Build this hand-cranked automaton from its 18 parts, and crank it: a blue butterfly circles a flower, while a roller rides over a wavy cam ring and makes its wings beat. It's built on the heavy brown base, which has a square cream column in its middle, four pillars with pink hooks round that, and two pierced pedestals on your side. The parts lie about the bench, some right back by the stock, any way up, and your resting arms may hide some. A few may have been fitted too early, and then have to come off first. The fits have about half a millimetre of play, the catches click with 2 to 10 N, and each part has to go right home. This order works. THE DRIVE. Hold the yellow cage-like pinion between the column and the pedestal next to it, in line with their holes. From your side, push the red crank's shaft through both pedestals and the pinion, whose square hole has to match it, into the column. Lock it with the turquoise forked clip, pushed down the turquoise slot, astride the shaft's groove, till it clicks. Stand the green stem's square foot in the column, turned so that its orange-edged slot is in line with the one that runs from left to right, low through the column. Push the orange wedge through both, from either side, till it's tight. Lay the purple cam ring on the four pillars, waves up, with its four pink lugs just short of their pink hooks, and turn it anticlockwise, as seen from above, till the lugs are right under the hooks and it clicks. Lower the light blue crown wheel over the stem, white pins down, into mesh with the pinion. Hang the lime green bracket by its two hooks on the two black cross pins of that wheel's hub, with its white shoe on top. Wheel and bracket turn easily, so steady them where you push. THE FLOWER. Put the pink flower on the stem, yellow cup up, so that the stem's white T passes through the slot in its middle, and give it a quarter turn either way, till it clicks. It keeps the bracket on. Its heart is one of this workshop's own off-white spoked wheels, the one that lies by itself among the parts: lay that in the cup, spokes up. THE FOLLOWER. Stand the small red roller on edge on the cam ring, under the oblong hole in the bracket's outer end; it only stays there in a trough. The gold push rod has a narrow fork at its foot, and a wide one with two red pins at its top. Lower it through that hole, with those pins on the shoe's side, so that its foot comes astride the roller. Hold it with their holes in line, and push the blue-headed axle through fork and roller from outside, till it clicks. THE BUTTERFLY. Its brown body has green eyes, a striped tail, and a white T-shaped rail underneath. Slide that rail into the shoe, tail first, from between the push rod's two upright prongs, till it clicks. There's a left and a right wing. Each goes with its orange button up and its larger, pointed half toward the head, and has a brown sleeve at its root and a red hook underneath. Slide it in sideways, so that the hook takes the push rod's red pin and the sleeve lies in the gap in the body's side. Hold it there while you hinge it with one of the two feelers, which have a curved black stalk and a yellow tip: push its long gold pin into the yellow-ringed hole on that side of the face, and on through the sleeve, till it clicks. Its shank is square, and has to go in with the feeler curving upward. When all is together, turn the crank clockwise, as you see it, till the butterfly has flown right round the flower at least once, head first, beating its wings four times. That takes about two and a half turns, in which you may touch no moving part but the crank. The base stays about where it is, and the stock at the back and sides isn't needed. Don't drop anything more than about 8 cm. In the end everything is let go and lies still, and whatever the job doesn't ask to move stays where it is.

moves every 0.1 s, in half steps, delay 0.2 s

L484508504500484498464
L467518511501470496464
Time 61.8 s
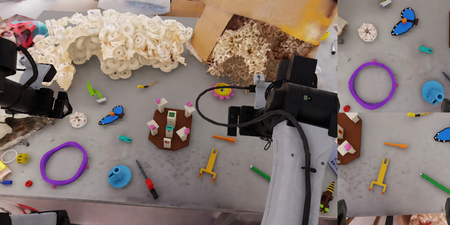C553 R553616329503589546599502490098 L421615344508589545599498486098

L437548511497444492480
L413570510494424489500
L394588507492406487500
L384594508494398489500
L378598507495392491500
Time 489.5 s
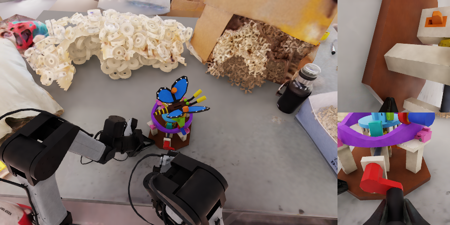C553 R503680341515524596599505484016 L486687358578553535552415511000

R452514503498484498490 L366732306392482578505
R450512505500488500490 L366732306392480578505
R447508507502490502490 L366732306392482578505
R439506510503490504490 L366732306392482578505
R435498513505492505490 L366732306392482578505
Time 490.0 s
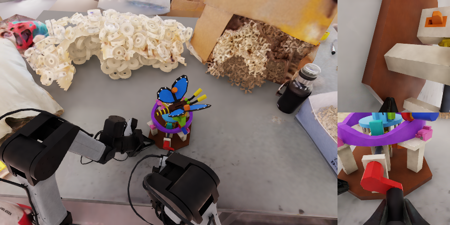C553 R503681341515522596598506483016 L486687358578553535552415511000

R437484513505494507490 L366732306392482578505
R439476512507496507490 L366732306392480578505
R441464514509496509490 L366732306392480578505
R446452516512498511490 L366732306392480578505
R454442514512502511490 L366732306392482578505
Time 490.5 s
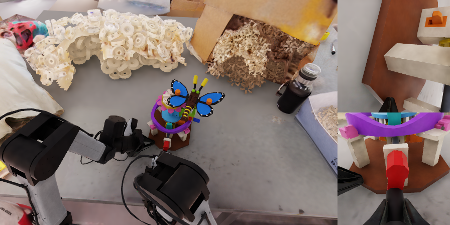C553 R496683342515523596598506484016 L486687358578553535552415511000

R456430514514502512490 L366732306392482578505
R464422515516504514490 L366732306392480578505
R472416514518508516490 L366732306392480578505
R482412517521512517490 L366732306392482578505
R490408517523514517490 L366732306392482578505
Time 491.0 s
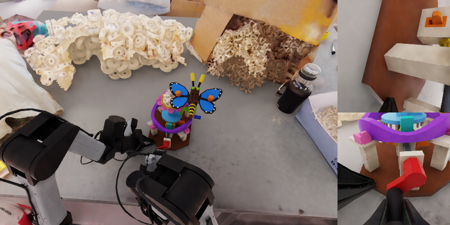C553 R492680343515523596598504483016 L486687358578553535552415511000

R502410516522518515490 L366732306392480578505
R512412514522520513490 L366732306392482578505
R522416511521522509490 L366732306392480578505
R532422510521524505490 L366732306392482578505
R535432507516522502490 L366732306392482578505
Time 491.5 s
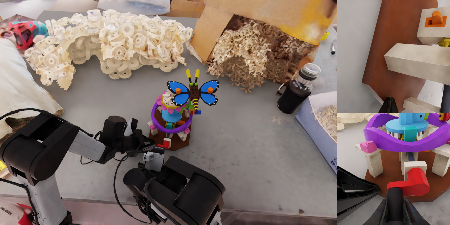C553 R491677343515524596599504483016 L486687358578553535552415511000

R541438502514522496490 L366732306392482578505
R538452501507516493490 L366732306392480578505
R538464497502510488490 L366732306392480578505
R540468497503510490490 L366732306392482578505
R544468494505512491490 L366732306394482577505
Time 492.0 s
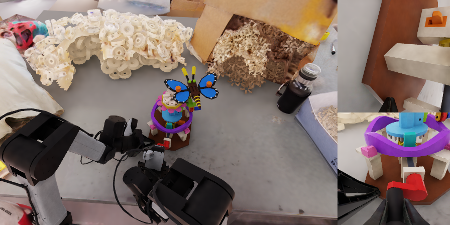C553 R492675343515525596599503484016 L487687358578553535552415511000

R540470497507514491490 L365732309394480577505
R538472497507514491490 L365732311394480579505
R536472497507516489490 L365732311394480579505
R536472497507516489490 L363732311394480579505
R536474497507516489490 L363732311394480579505
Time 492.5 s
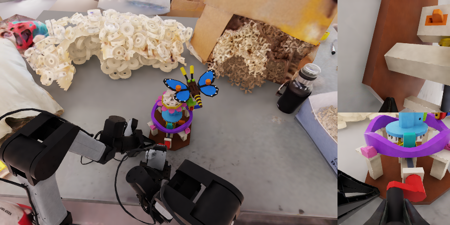C553 R493674343512527596599504486016 L487687358578552534552415512000

R536474497509516489490 L365732311394480579505
R536474497509516489490 L363732311394480579505
R536474497509516489490 L363732311394480579505
R536474497507516489490 L363732311394480579505
R534474497507516489490 L365732311394480579505
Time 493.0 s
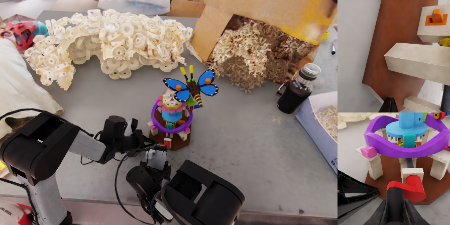C553 R493674343512527596599504486016 L487687358578552534552415512000

R534474497507516489490 L365732311394480579505
R534474497507516489490 L363732311394480579505
R534474497507516489490 L363732311394480579505
R534474497507516489490 L365732311394480579505
R534476497509516489490 L363732311394480579505
R534476497509516489490 L363732311394480579505
R534474497509516489490 L365732311394480579505
R534476497507516489490 L365732311394480579505
R534476497507516491490 L363732311394480579505
R508490501507506491490 L363732311394480579505
R480504505505496491490 L365732311394480579505
R486504504505500489490 L365732311394480579505
R499498504505504489490 L363732311394480579505
R531452508516522498490 L363732311394480579505
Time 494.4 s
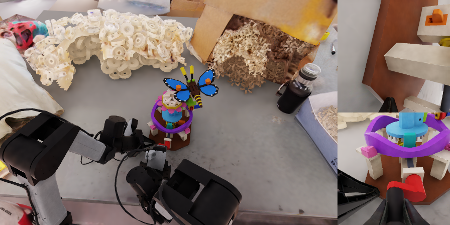C553 R492675343512526596599503487016 L487687358578552534552415512000

R560414512529540504490 L365732311394480579505
R568420509524538499490 L365732311394480579505
R575428502519536493490 L363732311394480579505
R571436502517534494490 L363732311394480579505
R565446503515530494490 L365732311394480579505
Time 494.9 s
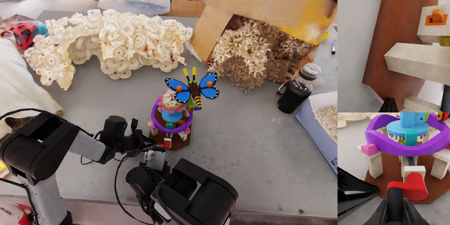C553 R492675343512526596599502487016 L487687358578552534552415512000

R519476503507510495490 L365732311394480579505
R474502502497490496490 L363732311394480579505
R482500502501496494490 L363732311394480579505
R494494503503502494490 L365732311394480579505
R539466505513524492490 L363732311394480579505
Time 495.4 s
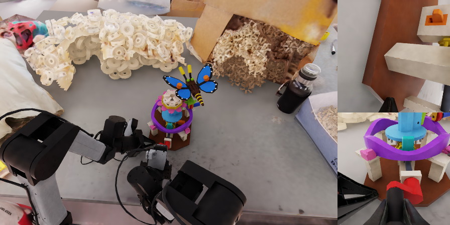C553 R493673343512525596599503487016 L487687358578552534552415512000

R579436505521542493490 L363732311394480579505
R587446502516540488490 L365732311394480579505
R590456496512536482490 L363732311394480579505
R586468494507530481490 L363732311394480579505
R582478495503526481490 L363732311394480579505
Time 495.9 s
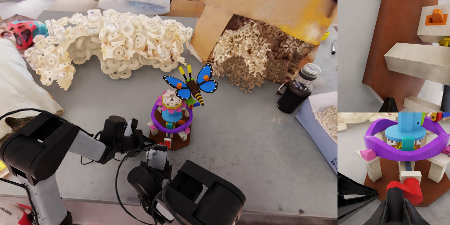C553 R494673342512525596599503487016 L487687357578552534552415512000

R578484495503524481490 L363732311394480579505
R576488494502524482490 L363732313394480579505
R574490494503526479490 L361732313394480579505
R570490496503528481490 L352756304387476586505
R566490497503528481490 L357748310390476584505
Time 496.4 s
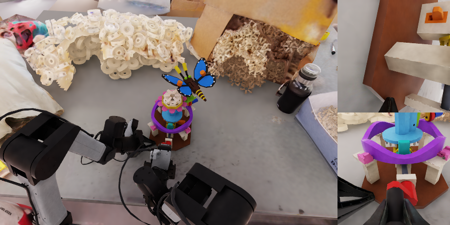C553 R496672342510525596599503489016 L487687357579552533551415511000

R566490497503530481490 L362736317394478581505
R566490497503530481490 L362732319396478581505
R566490497503530481490 L362732319396478581505
R566490497503528481490 L362732319396478581505
R564490497503528481490 L362732319396478581505
R566490497503530481490 L362732319396478581505
R564490497503530481490 L362732319396478581505
R564490497503528481490 L362730319396478581505
R564490497503528481490 L362732319396478581505
R521486503505514489490 L362732319396478581505
R479482507508498497490 L362732319396478581505
R487482508507502495490 L362732319396478581505
R501482508507508493490 L362732319396478581505
